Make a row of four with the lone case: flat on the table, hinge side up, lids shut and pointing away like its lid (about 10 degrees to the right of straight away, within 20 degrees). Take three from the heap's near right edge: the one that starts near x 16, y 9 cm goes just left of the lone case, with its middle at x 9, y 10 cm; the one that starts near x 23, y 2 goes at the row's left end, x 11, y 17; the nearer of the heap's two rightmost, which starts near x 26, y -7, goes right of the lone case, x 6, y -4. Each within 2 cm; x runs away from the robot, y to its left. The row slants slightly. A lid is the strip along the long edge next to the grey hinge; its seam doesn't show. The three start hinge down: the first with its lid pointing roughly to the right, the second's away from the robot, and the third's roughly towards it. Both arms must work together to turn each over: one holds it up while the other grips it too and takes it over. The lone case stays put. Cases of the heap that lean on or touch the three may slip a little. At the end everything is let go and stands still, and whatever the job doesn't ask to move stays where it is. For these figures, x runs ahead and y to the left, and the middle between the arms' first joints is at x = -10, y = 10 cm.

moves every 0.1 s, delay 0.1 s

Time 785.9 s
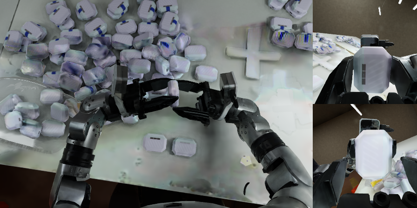C574 R509644297407465510494541591067e564640253 L512641299595476519508459409042e457648246

R514505499 L494502499500500502490
R516507502500507493500 L491503497501501508490
R515509505500512487500 L488506497503502514490
R510505503500509489500 L491505498502501512490
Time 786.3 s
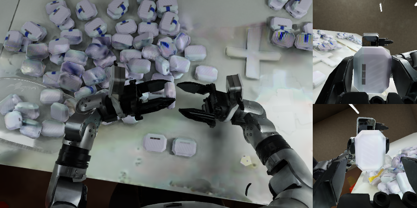C574 R513647297406470515501542591067e566639252 L510642298597482518510460409042e455647246

R505505505501509490500 L494506497502501513490
R506507510500512488500 L493508496503502515490
R506507508500510490500 L494507497502502513490
R505506509499510490500 L495507497502502512490
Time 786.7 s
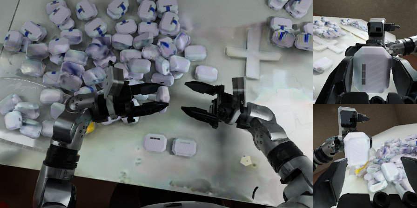C574 R516650299405483527518541589067e571637248 L507645297599498516514463408042e450645246

R506508511499513488500 L494509496503502514490
R505507508499511490500 L493508497503501513490
R505507509498511490500 L494508496503502513490
R506508512497513489500 L493509496502502515490
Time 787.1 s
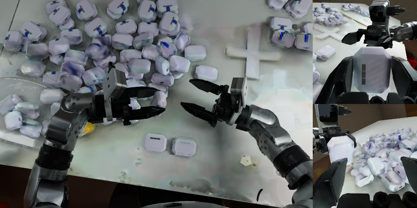C574 R517652302408495540535540585067e574635246 L505648295598512514517467407042e447643246

R506507509498511491500 L493508498502501513490
R505507509497512491500 L493509497502502513490
R507509511496514490500 L492510496503503514490
R506507508497511491500 L493508497503502513490
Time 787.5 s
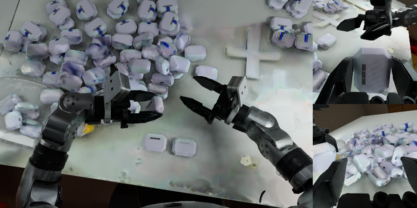C574 R518655306415507553551538577067e575634244 L503652293596527511519471406042e444641246

R506508509496512491500 L493509497502502513490
R508509511495514490500 L492510497503503515490
R506508508495511492500 L492509499503502513490
R507508508494511491500 L491509497503502513490
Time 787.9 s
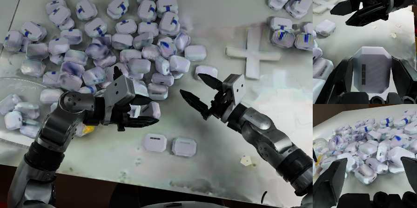C574 R520658310426518565566536566067e576633244 L501655291591542507519476405042e442638247

R509509510493513490500 L490510497503503515490
R507507508495511492500 L491508499503502513490
R507507508494512493500 L491509498502503513490
R508508510492513492500 L489511497502503514490
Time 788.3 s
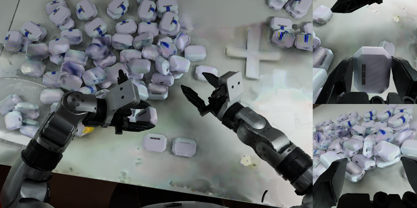C574 R522661313438530573578532553067e576633245 L499659289584555504517481403042e440635248

R505506508493510494500 L490508498503503512490
R506507507492511493500 L490509497503503513490
R508508508491513492500 L489510497504504514490
R506506507493510494500 L489508499503503512490
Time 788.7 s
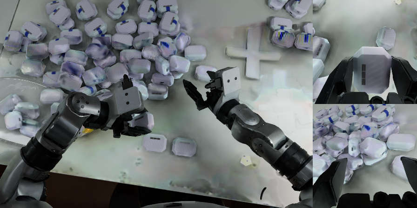C574 R524664317452542577588529539067e575633247 L496662286575566501514485402042e439633249

R508507507491510494500 L489509499503504513490
R510508508490512493500 L488510499504504514490
R508506507491511494500 L489508500504503512490
R510506507491511494500 L489509499503503512490
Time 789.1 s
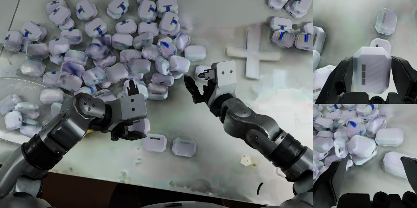C574 R526666319466554577594524524067e573633251 L494666284564577498510489401042e439631251

R511506508491511493500 L489508499504504512490
R510505508491510494500 L488508500504504512490
R510505506491509494500 L488508500504504511490
R510504506491509495500 L489508502504503511490
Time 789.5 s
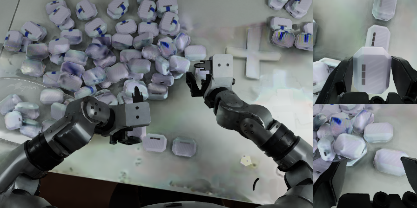C574 R528669322480564574598519511067e570633256 L491669282554584496504493400042e438629252

R509504507492508495500 L490507502504503510490
R509504506493508496500 L491506502504502509490
R507502504495505497500 L493503503503501506490
R506501504496505497500 L493503505504501506490
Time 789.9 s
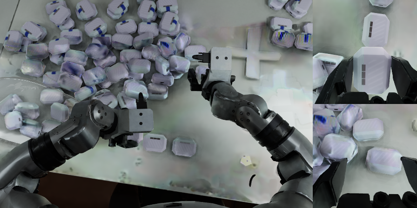C574 R531671323490572569599513501067e567633260 L489672281545589495499495400042e439628254

R505500505496505497500 L493503505504501506490
R505500505495505497500 L493504505504501506490
R505501504495504497500 L493503505504501506490
R505501504496504498500 L493503506504501506490
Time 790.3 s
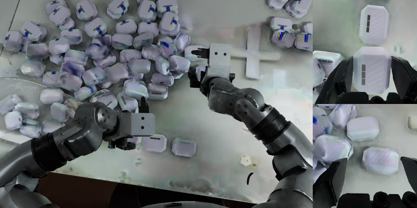C574 R532672324495576565599510496067e565632262 L488673280539592495496496400042e439627254

R505501504496504498500 L494503505504501505490
R504501504496504498500e490504505 L495502505504500505490
R504500504496504497500e489504505 L496502506504500504490
R505499506496504497500 L496503507504500504490
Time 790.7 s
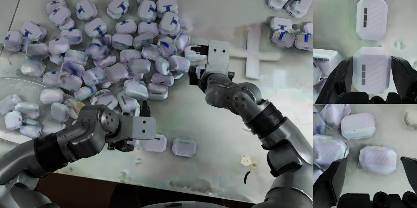C574 R532673325499580560599507491067e563632264 L487675279534594495493498400042e439627255

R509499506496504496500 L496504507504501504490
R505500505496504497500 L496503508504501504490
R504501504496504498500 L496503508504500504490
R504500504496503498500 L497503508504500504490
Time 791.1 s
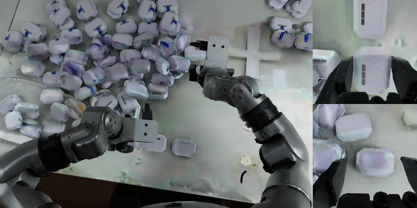C574 R533674326505583556599503487067e560632266 L486677279530595495490498401042e440627256

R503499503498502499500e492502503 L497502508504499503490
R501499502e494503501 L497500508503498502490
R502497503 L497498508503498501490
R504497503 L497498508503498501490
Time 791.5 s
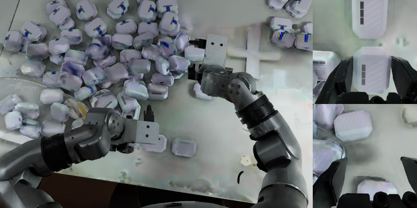C574 R533675326506585553599502485067e557633267 L486678279527596496488499401042e441627256

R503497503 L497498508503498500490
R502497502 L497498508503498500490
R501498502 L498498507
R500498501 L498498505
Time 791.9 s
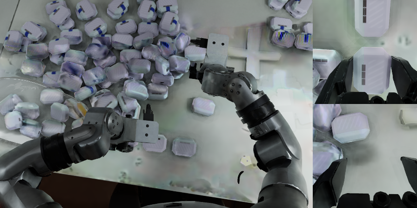C574 R534674327507585553599501485067e557633267 L486678280527596498489501401042e440627256

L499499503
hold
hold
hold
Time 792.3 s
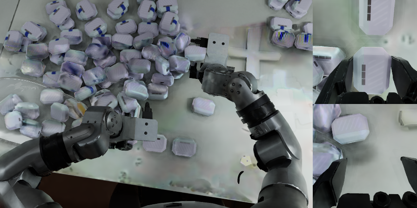C574 R534674327507584553599501485067e558633267 L485677281527596499490502400042e440627256

hold
R499500495
R498500489501500499500
R497501484502500499500
R496501484
R496500485502500501500
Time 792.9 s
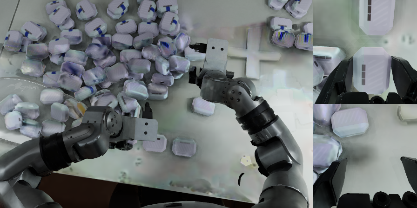C574 R534674323508583555599500485067e559635264 L485677281527596499490502400042e440627256

R497500484502501501500
R497501483502501500500e500514483
R496500483503501500500e498514483
R497500486
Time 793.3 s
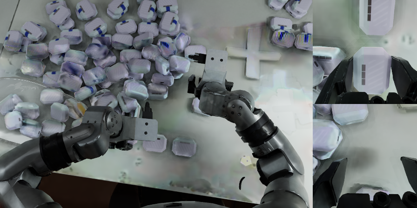C574 R533674317508582556599501484067e560638260 L485677281527596499490502400042e440627256

R498500487503500500500
R496501486
R496502486502500500500
R496502487
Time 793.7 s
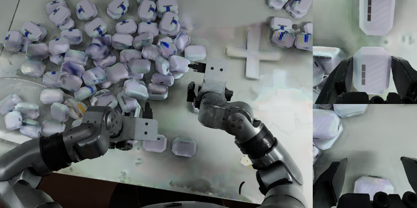C574 R533674313509580559599501484067e560641255 L485677281527596499490502400042e440627256

R495503487
R495503488
R496503488500499500500
R496504489
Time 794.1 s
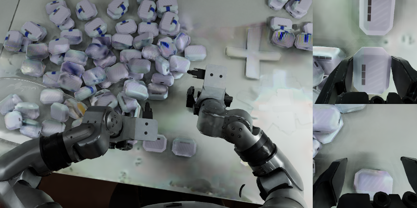C574 R532673310509579561599501484067e561642253 L485677281527596499490502400042e440627256

R496504490
R497504491500500500500
R496504490
R496504490
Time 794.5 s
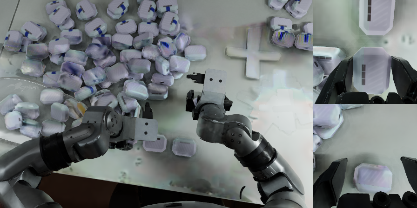C574 R532673308510578562599501484067e561643251 L485677281527596499490502400042e440627256

R496504491
R496504490500500500500
R496505490
R496504490
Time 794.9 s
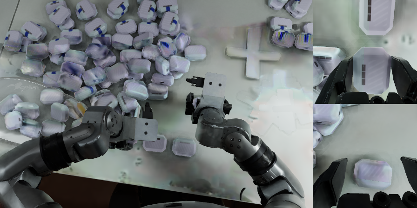C574 R532673306510577562599501483067e561644249 L485677281527596499490502400042e440627256

R496504491
R496504490
R496505490500499501500
R496505491
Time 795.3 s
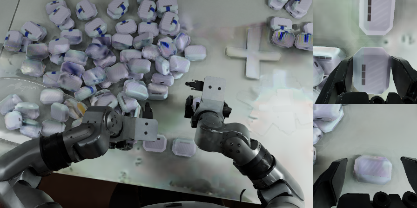C574 R531673304510577563599501483067e561644248 L485677281527596499490502400042e440627256

R497504493
R497503494
R498504494
R498505495
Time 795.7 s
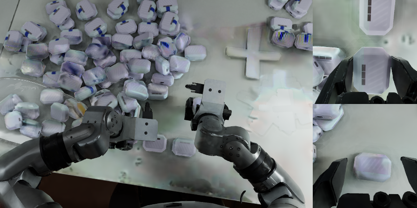C574 R531673304510576564599501483067e561645246 L485677281527596499490502400042e440627256

R498505495
R499505495
R499504496
R499502498
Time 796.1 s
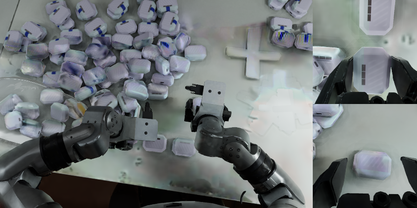C574 R531674303510577563599501483067e561645246 L485677281527596499490502400042e440627256

hold
hold
R500503500499505500500 L500503500
R501506502500509500500 L500506500
R502506502500510499500 L500507500
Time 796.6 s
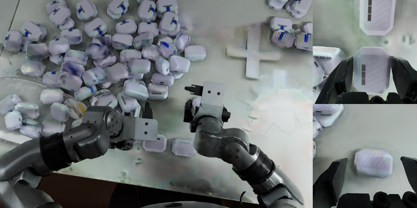C574 R530675302511577563598502481067e561645246 L486678281527596499490502400042e440627256

R504505503500507499500 L499506499
R502505501500504499500 L499506498
R501505501 L499506498
R500505501500502499500 L499506499
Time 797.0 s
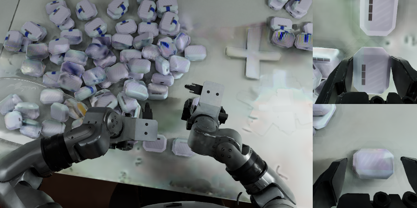C574 R531677303516577561596501473067e558647245 L485679281528596499491502400042e441628256

R501506500 L500505499
R500506500500502500500 L500505499
R500505500e494504495 L499504498
R500505500e493504495 L499505498
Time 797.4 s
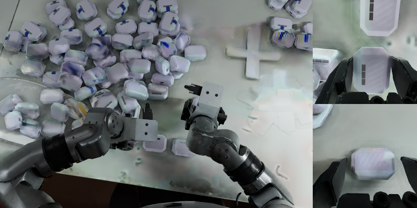C574 R531678303518577561596500471067e557647245 L486681281528596499491502400042e441629255

R502504501 L499505498
R503504502 L499505499
R501505501 L500504499
R501506500 L500504499
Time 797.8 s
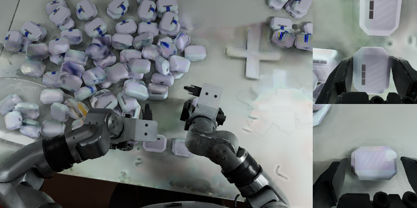C574 R531680303518577561596500471067e556648244 L485682281528596499491502400042e441629255

R500506500 L499505498
R500505500 L499504498
R499503500 L500503498
L500502498
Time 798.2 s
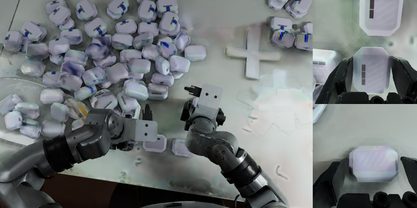C574 R532682303519577561595501470067e555648243 L485683281528596499491502400042e441630255

L500502498
L499501498
L499501498
L499501499
hold
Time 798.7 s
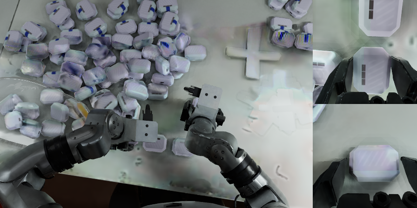C574 R531682303519577561595500470067e555648243 L486683281528596499490502400042e441630255

hold
hold
R500499500500500500460 L500500499499500500514
R500499500500500500460 L500500500500500500509
R500499500500500500460 L500500500500500500507
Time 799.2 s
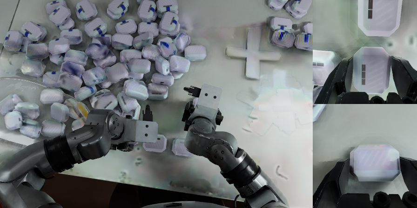C574 R531682303519577561596500470058e555648243 L486683281527596499490502400047e441630255

R500500500500500500460
R500500500500500500460
hold
R500495499 L500494500
R501490498500499500490 L500488500
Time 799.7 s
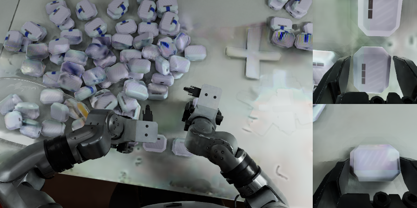C574 R531682303519577561596500471058e556648243 L485683281527596499490502400051e441629255

R501487498 L500484500
R502486499504495502490 L503482500496497495500
R503486499507491504490 L506482498491495491500
R503489499506490504490 L506485498491495491500
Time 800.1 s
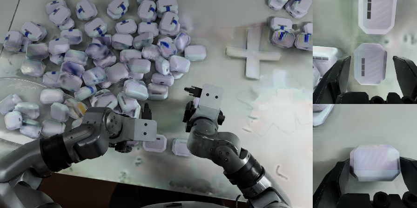C574 R532678302515576563597502474058e558648242 L485678281529596498491500400051e440628255

R501488499507489505490 L508486497490494490500
R501487499508489505490e516493485 L510486495489493488500
R502488499507491504490e514494486 L509488496490494489500
R502486500509491504490 L511488496489494488500
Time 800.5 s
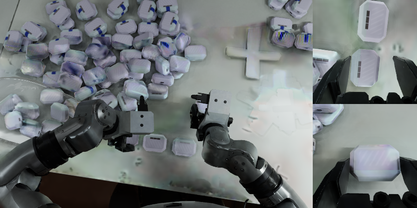C574 R532675301502572569599509488058e564645238 L488674279540591489498489401051e440628255

R504486500510490504490 L513487496488494487500
R505488500509492503490 L512488496490495489500
R503490502506496502490 L508492498494497493500
R502494503503499501490 L504495499497499497500
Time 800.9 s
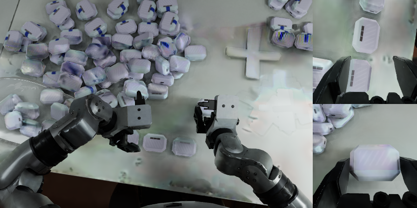C574 R533671300491566575599514500058e569642234 L491671278552584483502478402051e440629254

R503497502 L502497499
R504499501 L502498499
R504499501 L502498500
R504499502 L502497500
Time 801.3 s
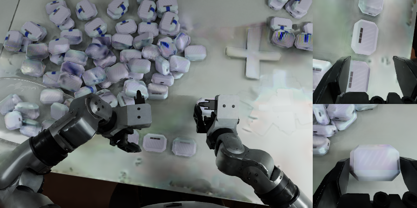C574 R532670300489564576599515501058e570642233 L491671278553583481502477403051e440629254

R503499501 L502498500
R502499501 L501498500
hold
hold
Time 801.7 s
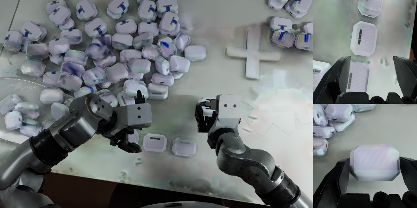C574 R533670300490564576599515500058e570642233 L492671277554582481502476403051e440630254

R501495498504496502490 L505495499496498495513
R502491496508491504490 L510492497491495491512
R502490497509491503490 L510493497490495491507
R500487499510491504490 L510492496489495490500
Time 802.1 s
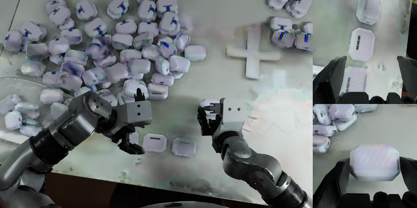C574 R534669299484561578598517507058e573640230 L494669277559578479503471404062e441630254

R499485498511490505490 L511492496488494489500
R501488498509492504490 L510493496489495490500
R500486498511492504490 L510492497488495490500
R500485497512491504490 L511491497487495489500
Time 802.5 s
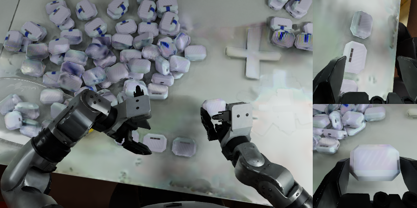C574 R534665298473551582596521520058e576635225 L498666276570566474504459409062e442633254

R501489497510493503490 L510493497489495491500
R501488498511493503490 L510493498488495491500
R501488496512492503490 L512492498487495489500
R502491496510493502490 L510493498488496491500
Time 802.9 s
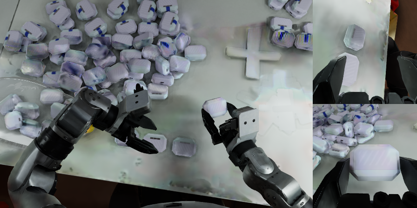C574 R534661296462538584592522532058e577633221 L502663276579554470504447415062e444635254

R502489496511493502490 L509493498488496491500
R501488495512492503490 L511492498486496489500
R502491495510494502490 L510493498488496490500
R501490495511494502490 L510492499488496491500
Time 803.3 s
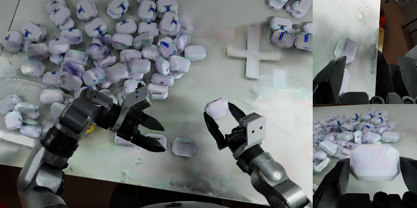C574 R534657294453526584588520543058e577631217 L506660275586539468500436424062e447637254

R500489494512493502490 L511491499486495490500e505504500
R500492495510494502490 L510493499488496491500
R500492494510494501490 L510493500487496491500
R500490493512493502490 L513493499486496490500
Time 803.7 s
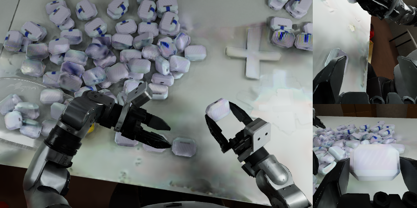C574 R533653292445513582583516553058e577631216 L509657276592524468496426433062e449639254

R501492494510495501490 L510495499488497491500
R501492493511495501490 L509493501487496491500
R499491492512494501490 L511491501486496490500
R500493493510495501490 L510492500488497491500
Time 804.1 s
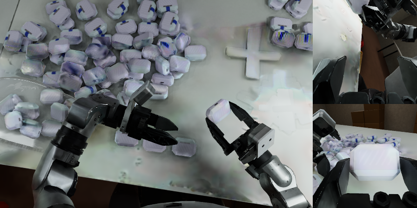C574 R533649290438500578578509562058e576633215 L514654276595509470490418443062e452641254

R500493493510495501490 L509494501487496492500
R499491493513494501490 L511493501485496491500
R500493494510495501490 L509494500487497492500
R500493493511495500490 L509493501487496492500
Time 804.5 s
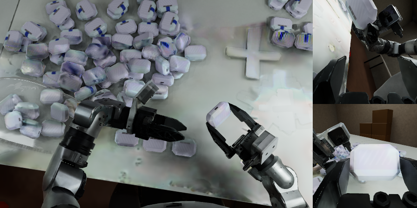C574 R532646288432488573573501568058e574635215 L517651277597493475482412455062e456643253

R499492492512494499490 L511492502486496491500
R500493495510496499490 L510493501488497492500
R500493494511495499490 L509493501487497492500
R500492493512494500490 L510492501485496491500
